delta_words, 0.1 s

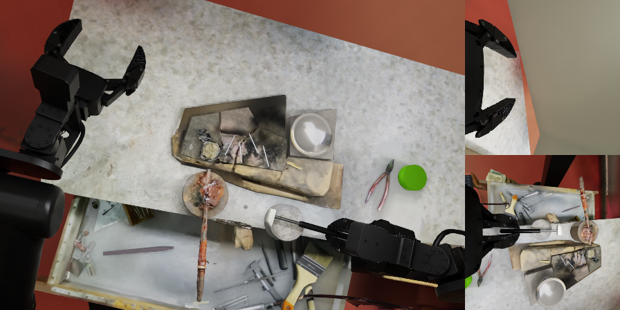R 340 653 -87, -23 97 7, 27 -1 96, 12. L -95 626 280, 33 28 90, 94 2 -35, 103. Camera 743, 19 98 10, 98 -20 0

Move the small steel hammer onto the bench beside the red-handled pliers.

R right 50 down 8 near 3 ccw 2 tipleft 1 close 12 L right 5 down 8 near 55 tipnear 2 cw 3 tipleft 3 close 12
